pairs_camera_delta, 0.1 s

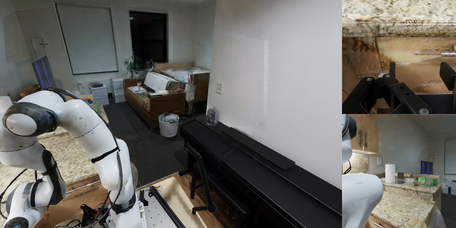R -676 475 863, -39 23 89, 88 -20 43, 66. Camera 757, 0 -91 -41

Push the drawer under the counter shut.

done
